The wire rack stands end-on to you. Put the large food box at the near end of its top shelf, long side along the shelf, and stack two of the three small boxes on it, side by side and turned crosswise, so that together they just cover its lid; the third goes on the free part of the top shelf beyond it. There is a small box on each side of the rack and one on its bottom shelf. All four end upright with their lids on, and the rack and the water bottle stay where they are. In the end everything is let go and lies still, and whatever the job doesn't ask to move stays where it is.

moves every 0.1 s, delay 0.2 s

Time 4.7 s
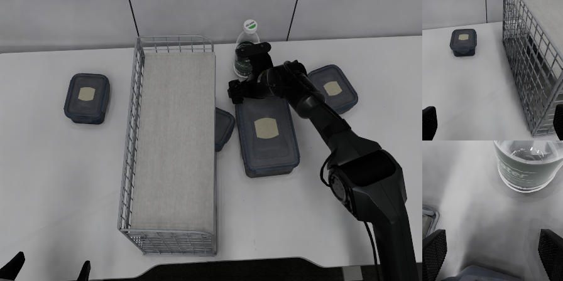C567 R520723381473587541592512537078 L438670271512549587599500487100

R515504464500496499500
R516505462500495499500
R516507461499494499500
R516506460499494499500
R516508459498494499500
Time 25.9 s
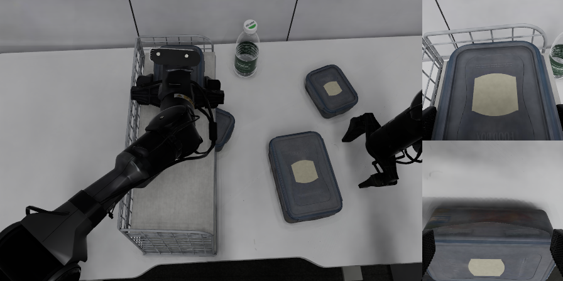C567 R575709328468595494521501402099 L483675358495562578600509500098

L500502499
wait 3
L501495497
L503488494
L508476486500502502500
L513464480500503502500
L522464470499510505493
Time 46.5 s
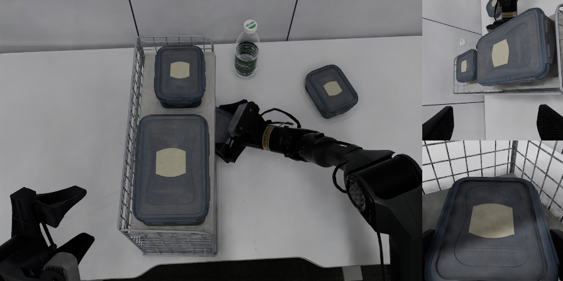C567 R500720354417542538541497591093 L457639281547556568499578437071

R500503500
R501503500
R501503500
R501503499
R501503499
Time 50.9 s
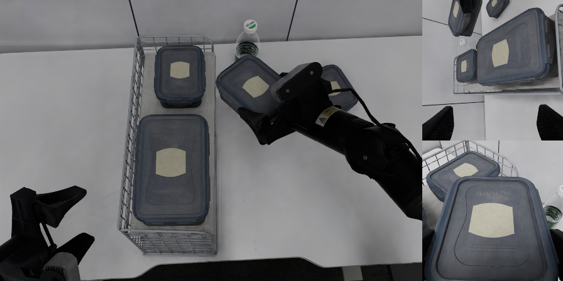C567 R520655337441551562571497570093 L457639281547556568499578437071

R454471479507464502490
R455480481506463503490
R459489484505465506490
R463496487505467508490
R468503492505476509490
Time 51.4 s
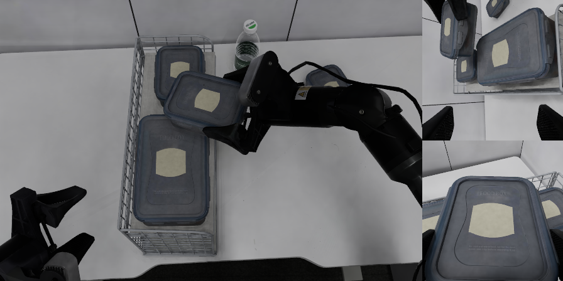C567 R500647327417551524527499596093 L457639281547556568499578437071

R472506496505483509490
R479503500505492507490
R485497502506497505490
R491489503506500504490
R495488503506501504490
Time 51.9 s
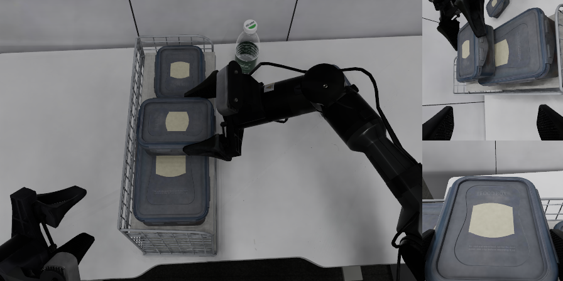C567 R489656324411545497498502600093 L457639281547556568499578437071

R497488504505502503490
R497487504505502503490
R497487504505502503490
R498487504505502503490
R499488504504502503490
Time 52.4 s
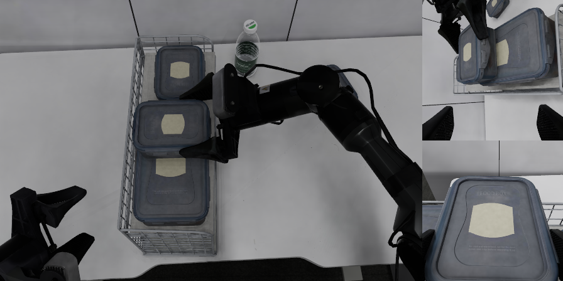C567 R488656323410544496496501600093 L457639281547556568499578437071

R499489503504502502490
R500490502503501502490
R500492500
R501495499
R501498500
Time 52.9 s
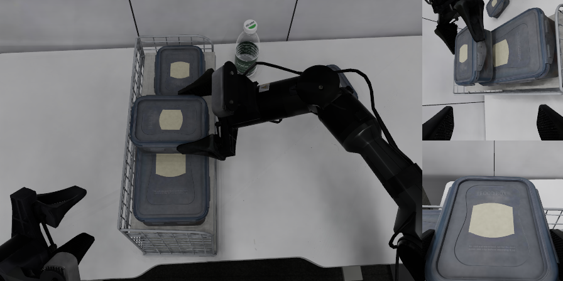C567 R487654324410543499498498600093 L457639281547556568499578437071

hold
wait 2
R501506500
R500511499
R500514499
R501514500499499499490
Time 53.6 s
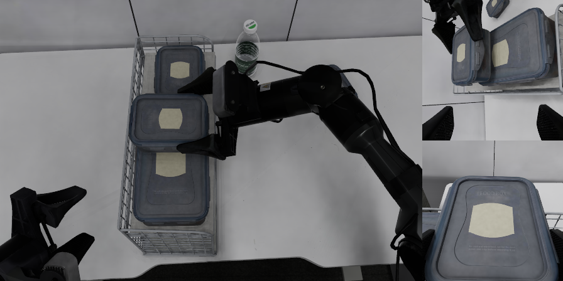C567 R487653324409542499498497600093 L457639281547556568499578437071

R501510500
R500508499
R500508499498500499514
R500508499498500499508
R500508499498500499506
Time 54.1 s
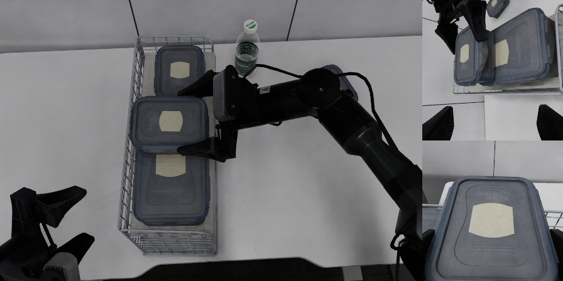C567 R487655324409541499497495600093 L457639281547556568499578437071

R501509499
R501508500
R501506500
R500504500
R500504500
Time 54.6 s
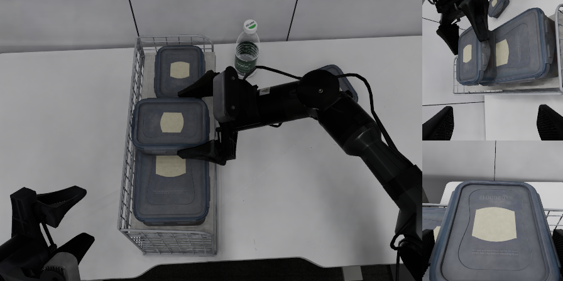C567 R487656324409541499497496600099 L457639281547556568499578437071

R500503500
R500502501
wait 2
R506497500
R512493500
R524485499500501498500
R534478498501502498500
R541480496501506494500
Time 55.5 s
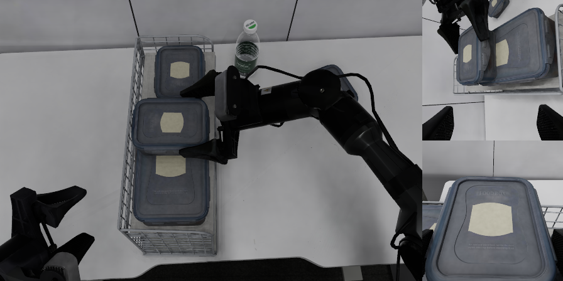C567 R488656324409542499498497600099 L457639281547556568499578437071

R544486496502511490500
R547503500501519485500
R551516505501526482500
R557529514502533481500
R563537521503538482500
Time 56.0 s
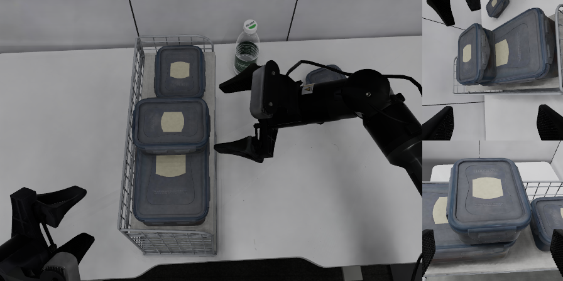C567 R505652324416553513511493599099 L457639281547556568499578437071

R567541525505539484500
R570542527507539487500
R571540528510536490500
R572537529512534492500
R571535529513530495500
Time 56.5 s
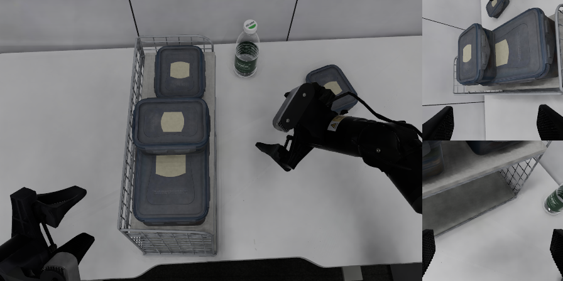C567 R531670332449569551554480582099 L457639281547556568499578437071

R570534529514527497500
R567535528513523501500
R563538527511519504500
R558543527508514510500
R553546527506510515500
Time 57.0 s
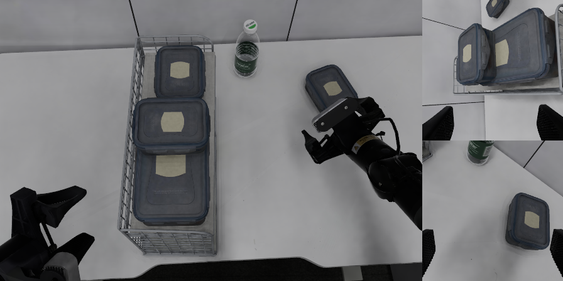C567 R560688343480562576580466550099 L457639281547556568499578437071

R543550526503504523500
R537553525501501527500
R523542522501497526500
R511527521503494522500
R502508515504495513500
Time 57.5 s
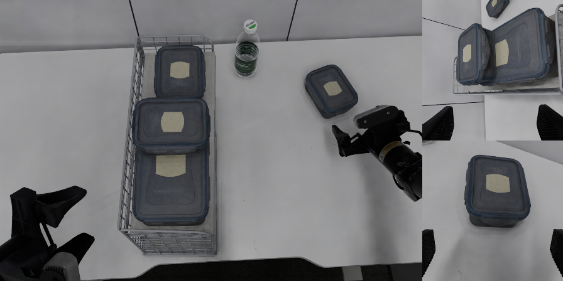C567 R581712354477557579592486537099 L457639281547556568499578437071

R498499509503497506500
R499495505503499502500
R500494504
R499495504
R499495504
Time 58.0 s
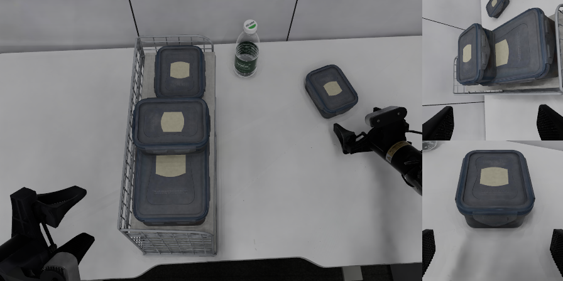C567 R583718358467552579592499540099 L457639281547556568499578437071

R500496503
R500497502
hold
hold
hold
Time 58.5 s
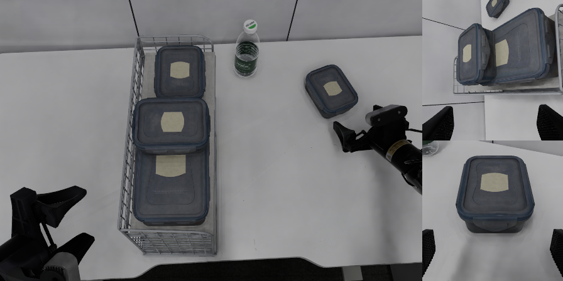C567 R583717358466550580592499540099 L457639281547556568499578437071

hold
R498503508
R496507516
R493511524
R490514528
R490515528
R491515525
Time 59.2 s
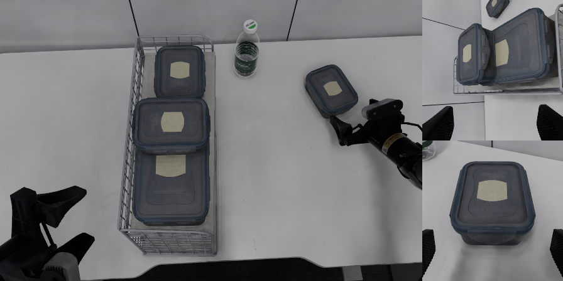C567 R581718364465549580591498541099 L457639281547556568499578437071

R493514521
R494512518
R496510513
R498508509
R500506504
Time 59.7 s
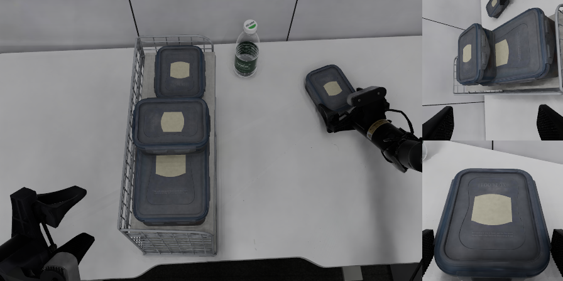C567 R577723374465549580591498541099 L457639281547556568499578437071

R501504501
R501503500498501500481
R501503500498501500481
R501503500498501500488
R501503499498501500488
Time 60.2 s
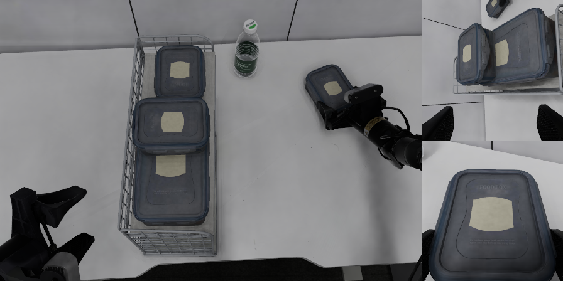C567 R576724376465549580591498541093 L457639281547556568499578437071

R501503499499501500488
R501503499
R501503499
R500503499
R501502499
R501502499
R501502498
R500502499
